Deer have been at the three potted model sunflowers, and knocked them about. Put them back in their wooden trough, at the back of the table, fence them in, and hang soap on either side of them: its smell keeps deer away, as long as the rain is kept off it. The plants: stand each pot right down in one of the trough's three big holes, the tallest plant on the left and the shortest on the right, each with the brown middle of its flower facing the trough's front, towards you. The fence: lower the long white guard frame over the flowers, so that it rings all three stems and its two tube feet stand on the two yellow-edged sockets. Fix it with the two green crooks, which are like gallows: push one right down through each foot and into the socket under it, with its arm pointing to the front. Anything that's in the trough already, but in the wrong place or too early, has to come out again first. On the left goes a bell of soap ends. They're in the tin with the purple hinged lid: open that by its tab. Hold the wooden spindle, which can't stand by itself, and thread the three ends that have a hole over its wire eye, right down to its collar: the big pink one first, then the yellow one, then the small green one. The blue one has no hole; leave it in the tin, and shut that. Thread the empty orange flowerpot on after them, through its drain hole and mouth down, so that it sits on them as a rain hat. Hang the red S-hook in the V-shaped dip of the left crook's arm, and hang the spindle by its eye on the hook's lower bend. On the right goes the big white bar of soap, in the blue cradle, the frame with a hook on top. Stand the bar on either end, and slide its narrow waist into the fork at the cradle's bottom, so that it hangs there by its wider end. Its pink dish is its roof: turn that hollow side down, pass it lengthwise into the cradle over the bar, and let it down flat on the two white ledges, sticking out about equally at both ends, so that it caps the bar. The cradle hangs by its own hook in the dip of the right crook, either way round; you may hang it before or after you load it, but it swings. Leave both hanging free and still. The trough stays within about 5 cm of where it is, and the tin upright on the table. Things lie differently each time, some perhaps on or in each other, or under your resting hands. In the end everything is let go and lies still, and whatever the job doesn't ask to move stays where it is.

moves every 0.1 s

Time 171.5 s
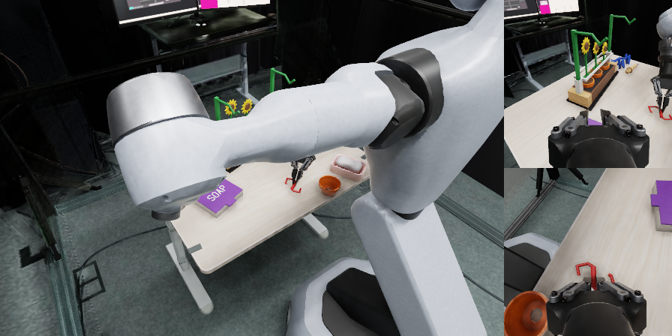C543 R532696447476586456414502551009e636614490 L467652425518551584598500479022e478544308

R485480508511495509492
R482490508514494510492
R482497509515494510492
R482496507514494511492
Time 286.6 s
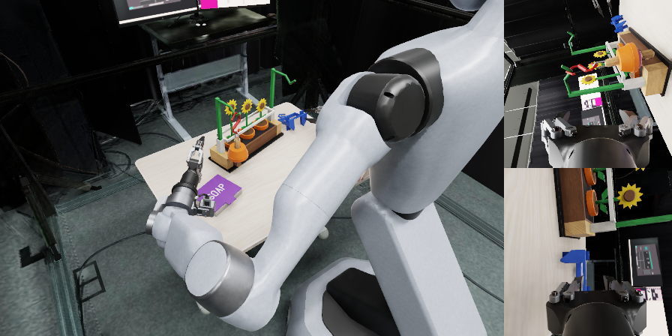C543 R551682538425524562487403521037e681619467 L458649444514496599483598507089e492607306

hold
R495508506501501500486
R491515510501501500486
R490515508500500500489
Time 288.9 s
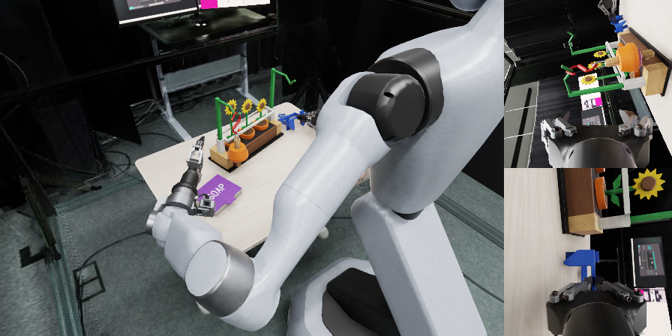C543 R543690546425523562487403520006e670626468 L458649444514496599483598507089e492607306

R500500500500500500494
R500500500500500500494
R500501500500500500494
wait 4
R500487500 L509499504500501496460
R500473500 L518499507501501491460
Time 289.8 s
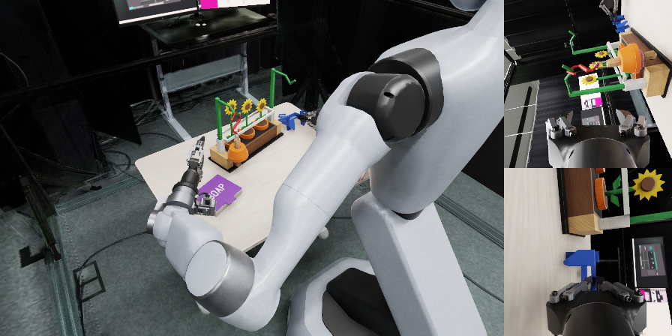C543 R543688546426524562486403521006e671624469 L459649445514495599487599507069e492607306

R501464497495500502494 L530500511502502487460
R500465493489500503494 L536502513502503484463e502504502
R500475494492500502494 L526500510501502489475e497499502
R500480493491500502494 L526500511500503490488
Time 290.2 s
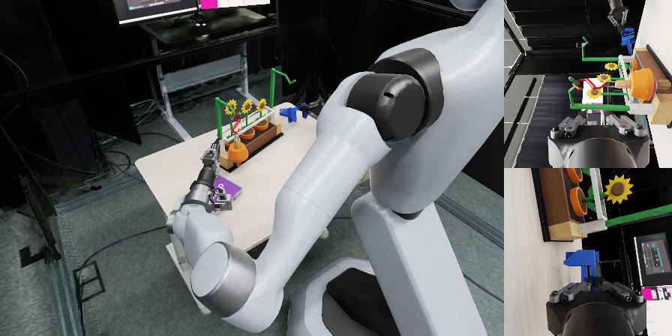C543 R544679544425531559488407533006e677618470 L470649449515490598506599509024e493609306

R502483490485500503494 L530498514501502486500
R502482494489500503494 L528499511502502488500
R501483493490500502494 L528499511502503488500e499504504
R502485489486500502494 L530499513502502486500e498505506
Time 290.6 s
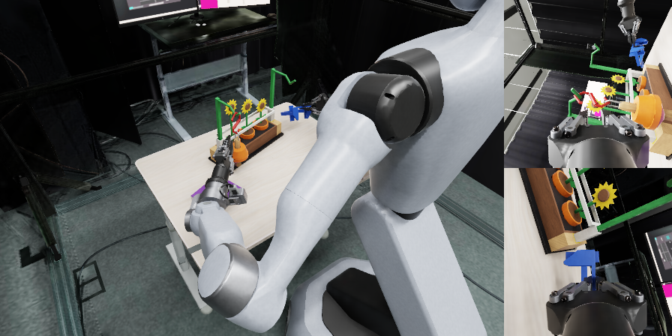C543 R545674540425540552490415551006e681614471 L480648454515485598525596511023e495612307

R502484494490500503494 L528500511501503489500
R502483493490500503494e508495497 L528499511501503488500
R503485489485499503494 L530497514502502486500
R502484494489499503494 L528498511502502489500
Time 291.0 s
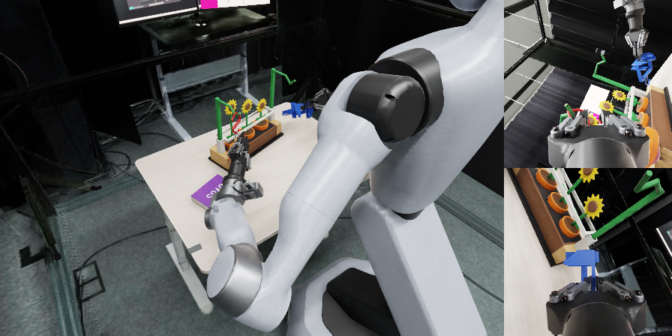C543 R546670537423546544493426566006e685611471 L492648458515481597542590511023e497616309

R502485495490500503494 L527498511502502488500e501507507
R502484489486499505494 L529498514502502485500e502509509
R502485493490499504494 L528499511501503489500
R504488494491499504494 L528498511501503489500
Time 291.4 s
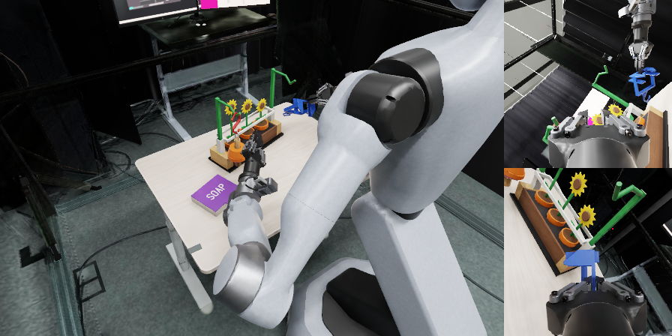C543 R547665533420549534496438578006e687608471 L501648463513477596557581512023e499620312

R503487488487498506494 L530497513502502486500
R504489493490499505494 L528498511502502488500
R504490494490499505494 L527498511502503488500
R505490490487498507494 L530497513502503486500e507513512
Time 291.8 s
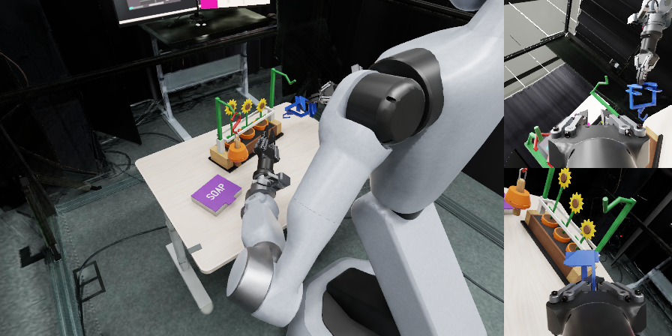C543 R548661528415547523498453588006e690605470 L512648467511473596572569512023e504626315

R505491495491499505494 L527499510501502489500e504509510
R506493495491499505494 L526498511501502488500
R505490490488498508494 L529497514502502485500
R505494495491499506494e503503494 L528497511502502489500
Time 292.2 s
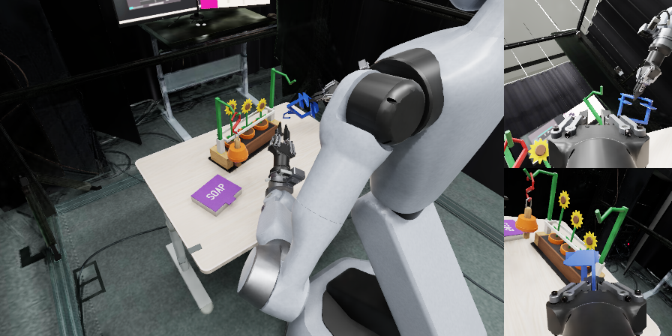C543 R550658525410541514499466594006e692604468 L523647472508469595583554511023e508632319

R505495494491498506494e502505493 L526498510502502489500
R504491490488498510494 L529498513502502485500
R505494495492499507494 L527499511502502488500e509511513
R505495493492498507494 L527499510501502489500e508510513
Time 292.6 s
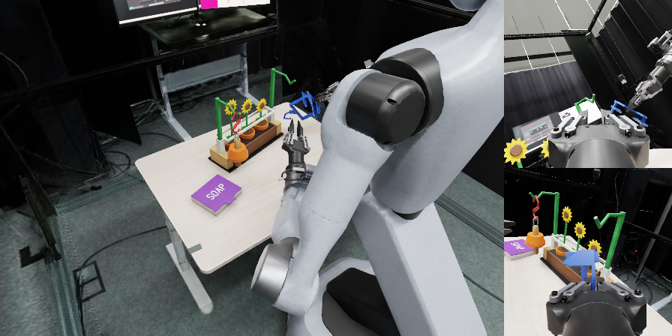C543 R552655521406532506499480598006e692606466 L533647476504466594592539510023e514637324

R504490489489498511494 L529499513501503486500
R505496493491499507494 L527499510502503489500
R505495491491498508494 L520499508502502492500
R505488489489498513494 L518500509501501491500
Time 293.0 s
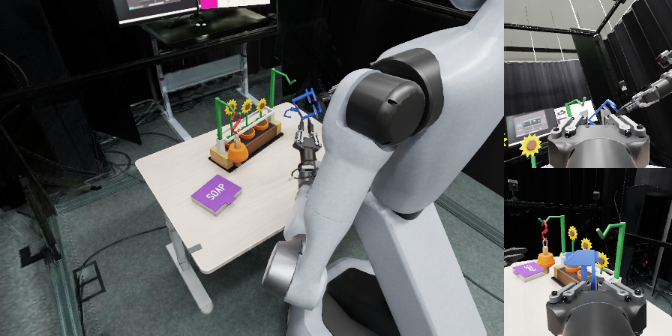C543 R553652516402518498497494600006e693608464 L542647480501464593597524508023e519641328

R507491486488498514494 L514498506501501494500
R508491486489498515494 L506499502
R508490486491499516494e495521483
R508490486492500517494e494524481 Le493499502
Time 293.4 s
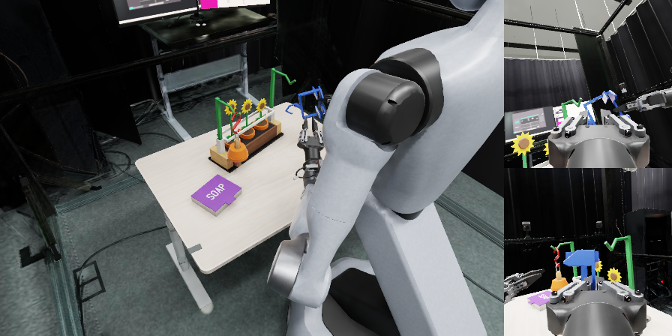C543 R556647509400494494494507600006e691615459 L545646481500464593598520508023e521642329

R508489486493500518494 Le492498503
R507490488495501516494
R505494493497501510494
R504494494498501509494
